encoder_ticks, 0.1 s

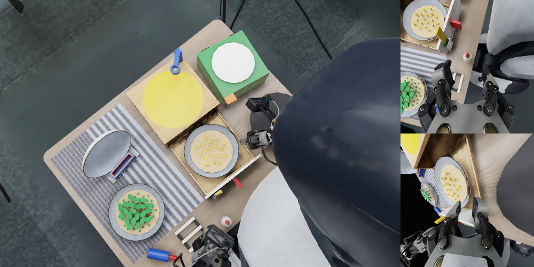R joints -118 -69 74 -121 -34 30 38, 228 -98 85, 41 44 -80, -31 -75 -58, 26. L joints 148 -48 -88 -127 104 -35 2, 66 155 132, 18 -69 -70, -97 -26 0, 65. Camera 176 135 1134, 15 -13 -98, -65 -76 0
709,1259,2891,674,1659,2385,2483,26,3730,1506,1043,609,3230,1650,2073,65

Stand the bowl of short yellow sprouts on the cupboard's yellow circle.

704,1262,2896,673,1659,2385,2482,26,3730,1506,1043,609,3230,1650,2073,66
